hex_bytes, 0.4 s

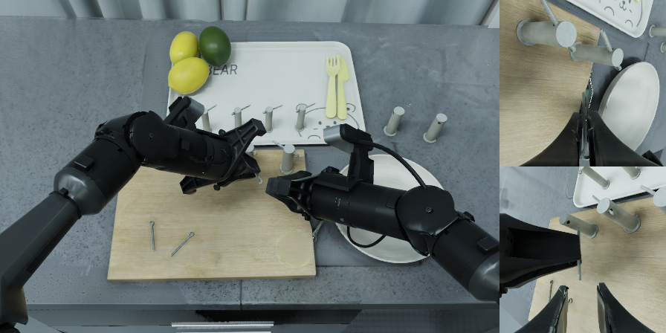R 41 576 309, -71 52 47, 67 71 23, 19. L -2 587 348, 62 74 26, 69 -68 25, 3. Camera 705, 0 86 51, 100 1 0

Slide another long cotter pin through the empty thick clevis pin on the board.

8008018097F27F97FBD048028098017F580080FFFF
